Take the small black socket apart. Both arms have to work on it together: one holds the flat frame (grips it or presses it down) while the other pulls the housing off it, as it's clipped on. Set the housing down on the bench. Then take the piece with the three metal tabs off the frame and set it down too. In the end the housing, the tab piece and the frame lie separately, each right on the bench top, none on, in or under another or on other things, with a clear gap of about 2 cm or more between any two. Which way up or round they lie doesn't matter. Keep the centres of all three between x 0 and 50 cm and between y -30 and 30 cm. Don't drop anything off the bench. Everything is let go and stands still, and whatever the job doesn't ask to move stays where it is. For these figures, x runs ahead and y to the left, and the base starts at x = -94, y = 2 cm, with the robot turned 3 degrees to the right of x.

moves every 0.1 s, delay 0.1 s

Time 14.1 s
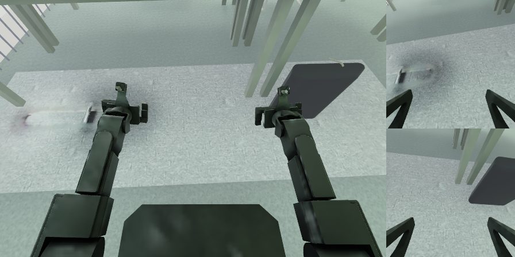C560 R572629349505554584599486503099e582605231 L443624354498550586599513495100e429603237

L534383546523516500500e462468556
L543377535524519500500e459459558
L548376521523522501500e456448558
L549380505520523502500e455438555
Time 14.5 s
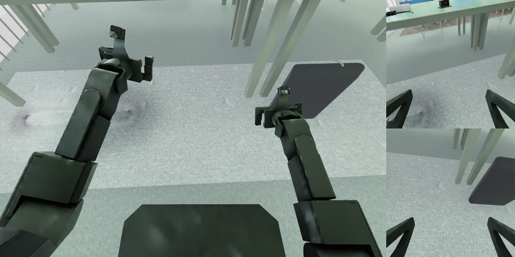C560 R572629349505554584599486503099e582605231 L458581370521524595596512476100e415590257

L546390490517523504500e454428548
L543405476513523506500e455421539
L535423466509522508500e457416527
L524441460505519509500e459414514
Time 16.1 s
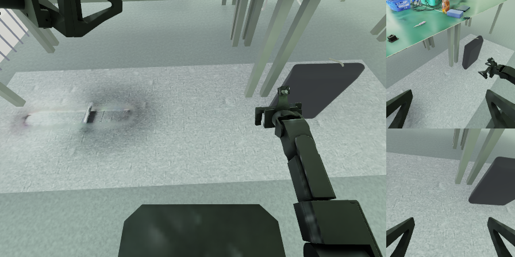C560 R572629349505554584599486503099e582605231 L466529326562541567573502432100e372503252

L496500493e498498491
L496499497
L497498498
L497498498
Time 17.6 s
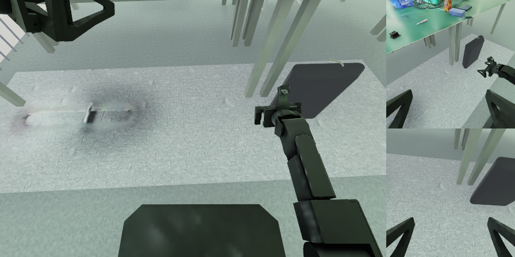C560 R571628350503553585599488504099e583604234 L464529324561541568574500433100e371502249

R472412545519487501500e528482546
R466400542521485500500e532475551
R459393535521482499500e535467556
R451389524521479499500e537458557
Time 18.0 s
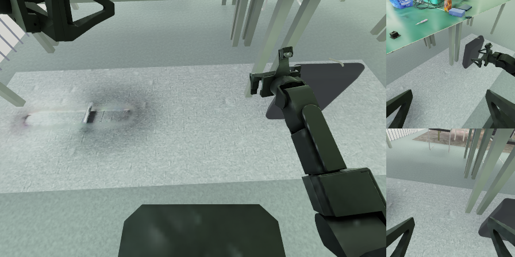C560 R558596366486532594598490518099e592597250 L464529324561541568574500433100e371502249

R450388512520478498500e539449557
R450395498518478496500e540440553
R452405485515477495500e540432547
R457420474512478492500e540425538
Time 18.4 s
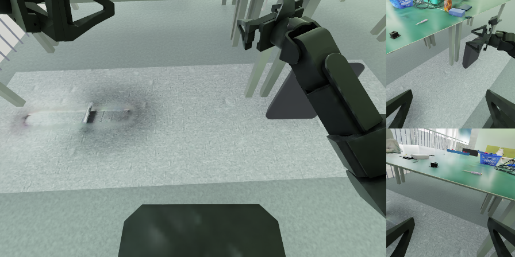C560 R538555370457509590589484544099e606577272 L464529324561541568574500433100e371502249

R467435467508480491500e539420528
R476451462504482490500e538417517
R489464461501486489500e535418505
R500478460497489489500e533421493
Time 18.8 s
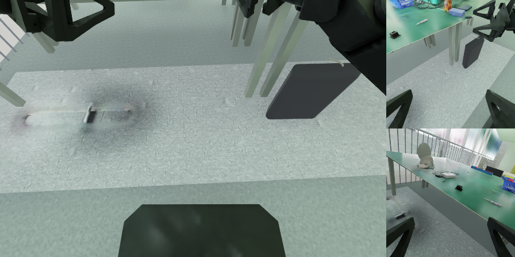C560 R525531359435508576572474564099e620547282 L464529324561541568574500433100e371502249

R510487462494493490500e531426483
R520494464492497491500e528432474
R526498465491500493500e525440467
R531502466489502495500e523450462
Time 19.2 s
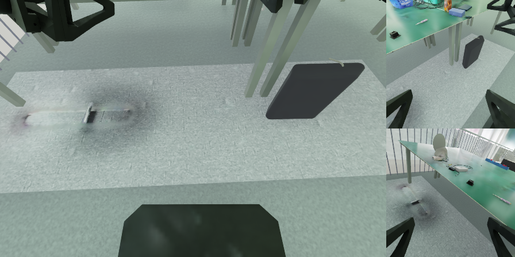C560 R529525345431523568564475573099e631519277 L464529324561541568574500433100e371502249

R532505468488504497500e520460459
R532505471489506499500e517468459
R529506472490506501500e514476461
R525506473490506502500e512483463
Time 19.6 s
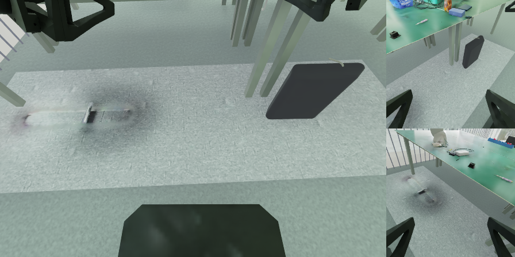C560 R543527333436536567569488572099e639503261 L464529324561541568574500433100e371502249

R521506476491505503500e510489468
R516504480494504503500e508493473
R513504485495504503500e506497479
R507503490497502502500e504499487
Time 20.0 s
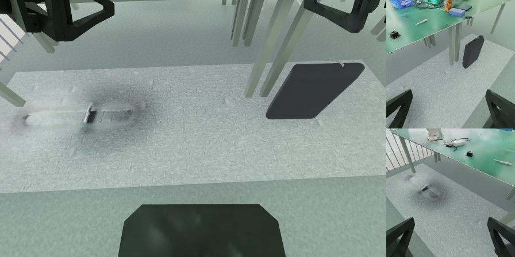C560 R549529326438540567573498568099e642499252 L464529324561541568574500433100e371502249

R503502494e502500493
R502501497
R502500498
R503500498
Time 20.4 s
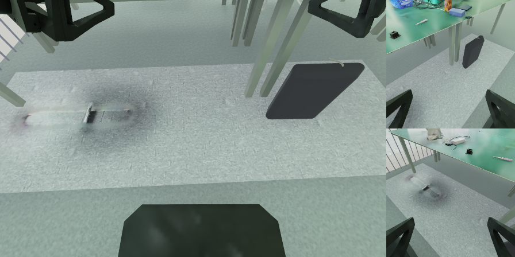C560 R549529325438541567574499568099e643499250 L464529324561541568574500433100e371502249

R503500498
R502501498
hold
hold
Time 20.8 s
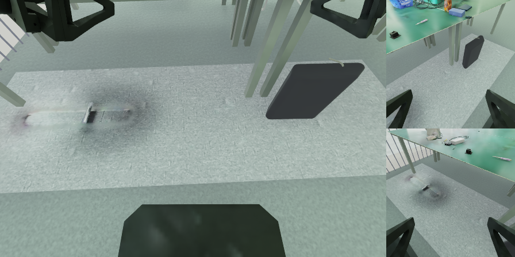C560 R550529324439541568574500567099e643499249 L464529324561541568574500433100e371502249

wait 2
B505500501
B510501502
B515501502
B519501501
B520502502
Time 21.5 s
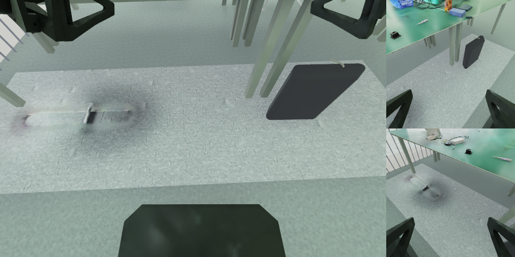C560 R552527328439541568574500567099e644497252 L466527328562541567574500432100e372500254

B520502502
B520502502
B520502502
B520502502
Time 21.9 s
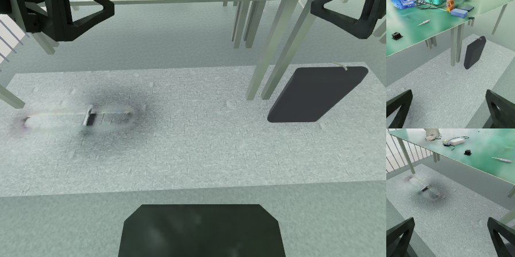C560 R548530324439541568574500567099e640500248 L461530324561541568574500433100e368503249

B520502502
B520502502
B520502502
B520502502
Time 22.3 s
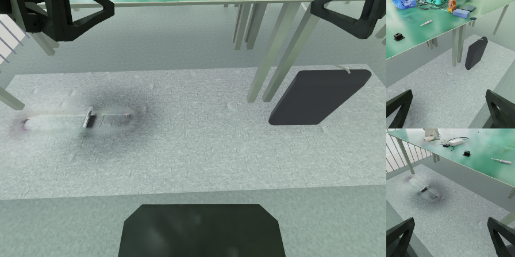C560 R549529327439541568574500567099e641498251 L463529327561541568574500433100e369502252

B520502502
B520502502
B520502502
B520503501
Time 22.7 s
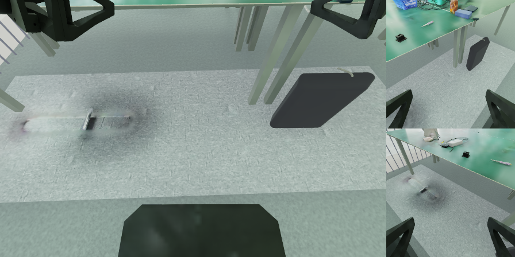C559 R549530326439541568574500567099e642499250 L463530326561541568574500433100e369503250

B521503501
B521503502
B521502502
B520502502
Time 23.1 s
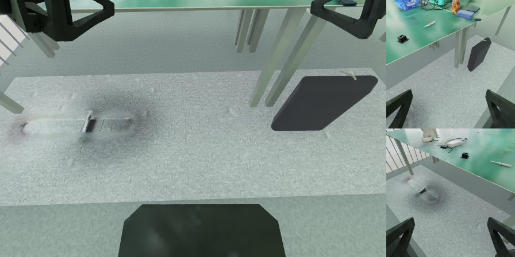C559 R551530325439541568574500567099e643500249 L465530325562541567573500432100e371503251

B520502502
B520502502
B520502502
B520502502
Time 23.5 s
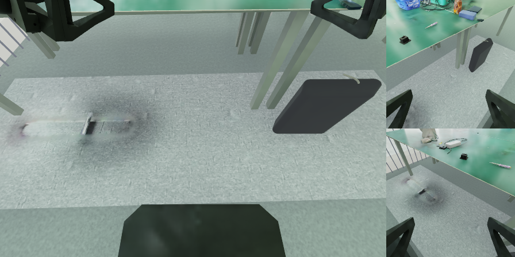C560 R548533326439541568574500567099e640502251 L462533327562541567574500432100e368506252

B520502502
B520502502
B520502502
B520502502
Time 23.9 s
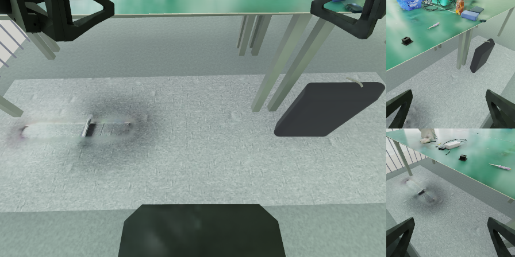C560 R548529325439541568574500567099e641499249 L462529325562541567574500432100e368502250

B520502502
B520503501
B520503501
B521503502
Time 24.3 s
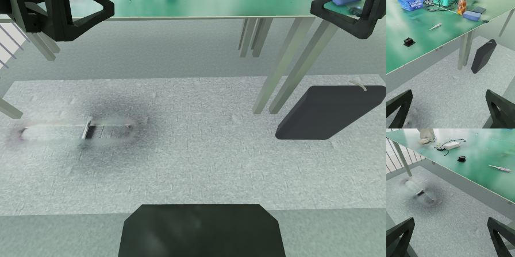C560 R548531325439541568574500567099e640501250 L461531325561541567574500433100e368504250

B521502502
B521502502
B521502502
B520502502
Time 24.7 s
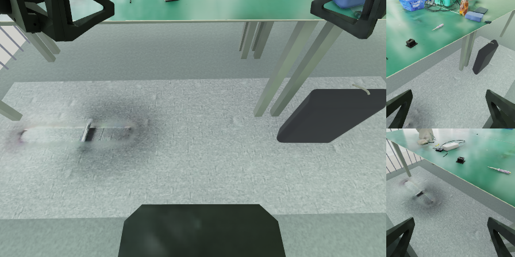C560 R552530320439541568574500567099e644500244 L466530320562541567574500432100e372503246

B520502502
B520502502
B520502502
B520502502
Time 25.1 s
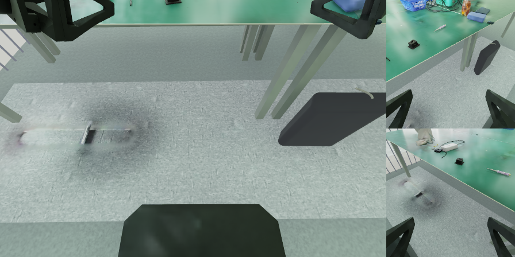C560 R549531324439541568575500567099e641500247 L462531324562541567573500432100e368504250

B520502502
B520502502
B520502502
B520503502
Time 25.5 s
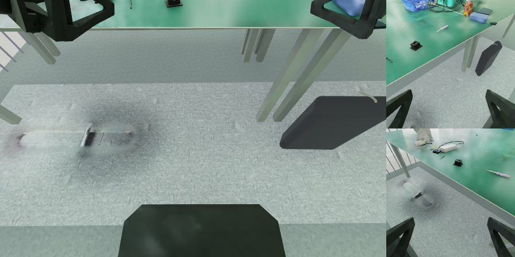C560 R549529321438541567574500567099e642498246 L463529321561541568574500433100e370502245

B520503502
B520503501
B520502501
B521502502
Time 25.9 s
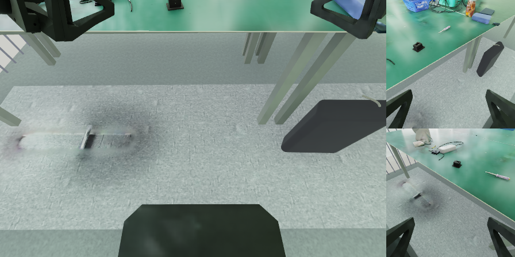C560 R547528326439541568575500567099e639497250 L461528327562541567573500432100e367501253

B521502502
B521502502
B520502502
B520502502
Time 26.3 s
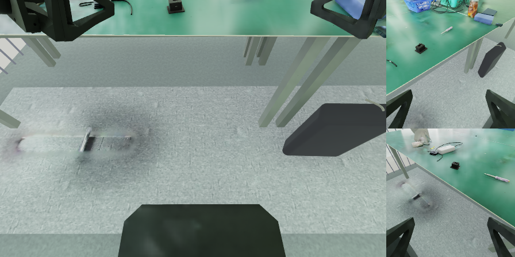C560 R545528326439541568575500567099e637497250 L459528327562541567573500432100e365501253

B520502502
B520502502
B520502502
B520502502
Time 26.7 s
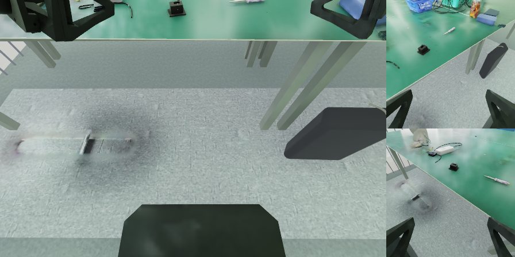C560 R550531325438541567574500568099e643500250 L464531324561541568574500433100e371504248

B520502502
B520503502
B520503501
B521503501
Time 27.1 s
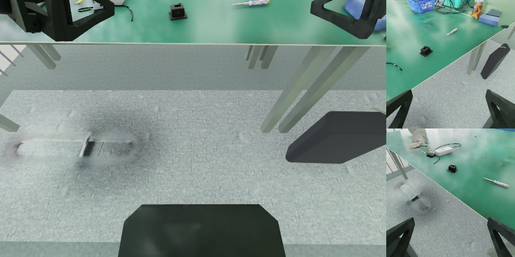C560 R548533323438541567574500568099e641502248 L462533323561541568574500433100e369506247

B521502502
B521502502
B520502502
B520502502
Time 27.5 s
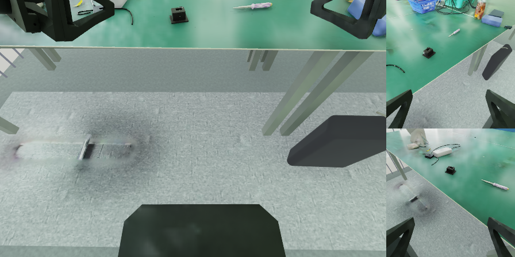C559 R550529325439541568574500567099e642498249 L464529325561541567574500433100e370502250

B520502502
B520502502
B520502502
B520502502
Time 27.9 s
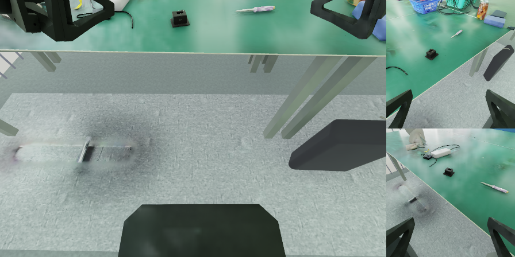C559 R551529324439541568574500567099e643498248 L464529324561541567574500433100e371502248

B520502502
B520502502
B520502501
B520502501
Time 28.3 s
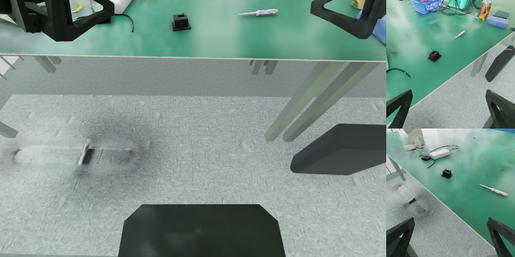C560 R546531325438541567574500568099e639500250 L460531324561541568574500433100e367504249

B521502502
B521502502
B521503502
B520503502
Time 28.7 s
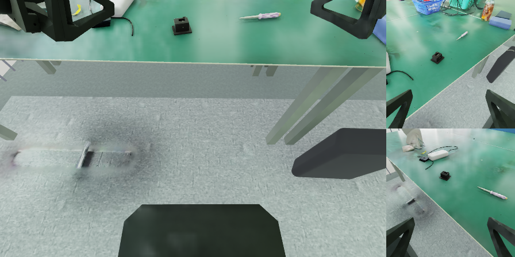C560 R550531323440541569575500566099e641500246 L464531325563541566573500431100e369504251

B520503502
B520502502
B520502502
B520502501
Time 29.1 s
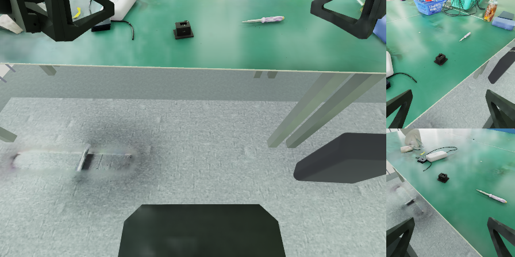C560 R552530324439541568574500567099e644499248 L466530324562541567574500432100e372503249

B520502502
B520502502
B520502502
B521502502
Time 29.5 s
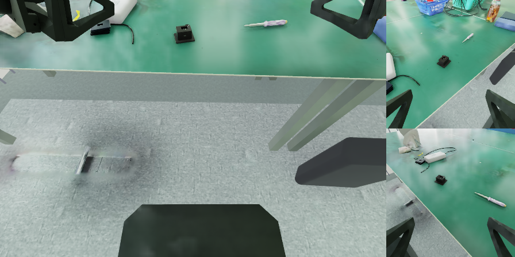C560 R549527323439541568574500567099e642496248 L463527322561541568574500433100e370500247

B521502502
B521502502
B520502502
B520502502
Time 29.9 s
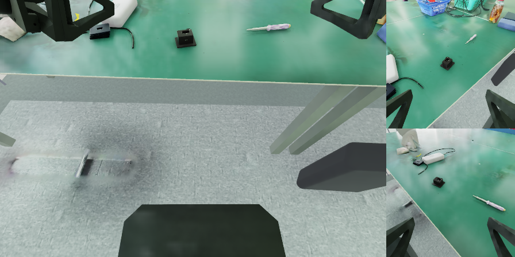C560 R553528328439541568574500567099e645497252 L466528327561541568574500433100e373501252

B520502501
B520502501
B520502502
B520503502
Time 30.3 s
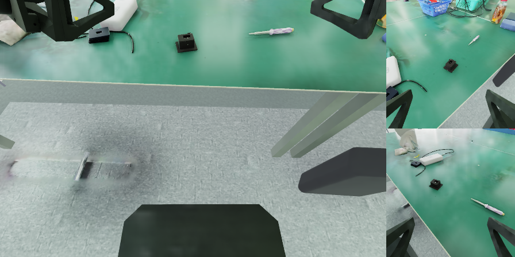C560 R548532325439541568574500567099e640501250 L461532325561541568574500433100e368505249

B520503502
B520503502
B521502502
B521502502
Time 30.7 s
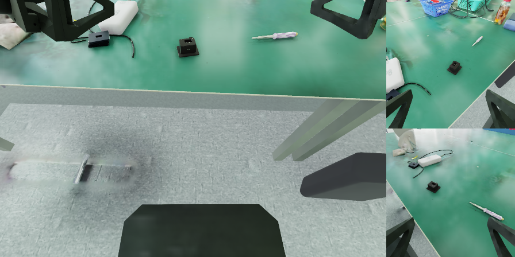C561 R551528322438541567573500568099e644497248 L464528321561541568575500433100e372501245

B521502502
B520502502
B520502502
B520502502
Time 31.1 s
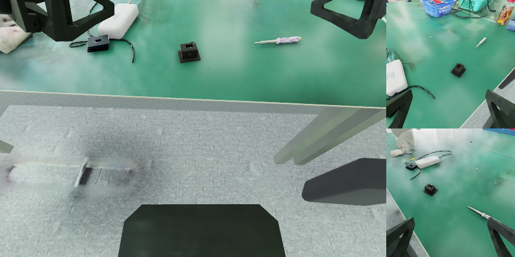C560 R550530326439541568574500567099e642500249 L464530326562541567574500432100e370503251

B520502502
B520502501
B520502502
B520502502
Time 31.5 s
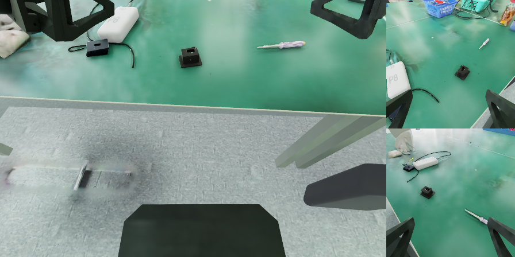C559 R554531324439541568574500567099e646500248 L468531324561541567574500433100e374504248

B520502502
B521502502
B521502502
B521502502
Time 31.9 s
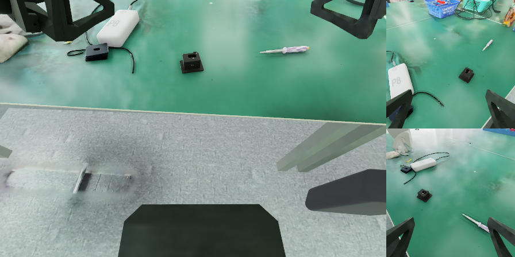C560 R550529324439541568574500567099e642498249 L463529324561541568574500433100e370502249

B521502501
B520502502
B520503502
B520503502
